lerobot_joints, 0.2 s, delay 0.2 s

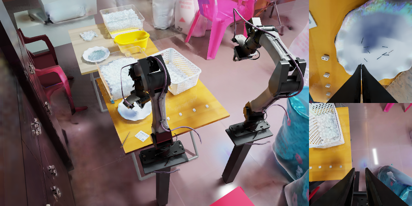R joints -12 68 72 -65 -7 -12, 274 -268 259, 48 2 -87, 3 -100 -1, 23. L joints 3 103 62 -50 0 -109, 301 242 49, -1 0 -100, 93 36 -1, 1. Camera -559 448 991, 66 -21 -72, -31 -95 -1
{"right_j1.pos": -11.7, "right_j2.pos": 68.3, "right_j3.pos": 71.9, "right_j4.pos": -65.5, "right_j5.pos": -6.7, "right_j6.pos": -11.9, "right_grip.pos": 25, "left_j1.pos": 2.5, "left_j2.pos": 103.3, "left_j3.pos": 62.2, "left_j4.pos": -49.6, "left_j5.pos": 0.1, "left_j6.pos": -108.6, "left_grip.pos": 1}

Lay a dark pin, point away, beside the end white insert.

{"right_j1.pos": -11.7, "right_j2.pos": 68.3, "right_j3.pos": 71.9, "right_j4.pos": -65.5, "right_j5.pos": -6.7, "right_j6.pos": -11.9, "right_grip.pos": 26, "left_j1.pos": -8.0, "left_j2.pos": 99.0, "left_j3.pos": 62.7, "left_j4.pos": -54.2, "left_j5.pos": 0.0, "left_j6.pos": -99.7, "left_grip.pos": 0}
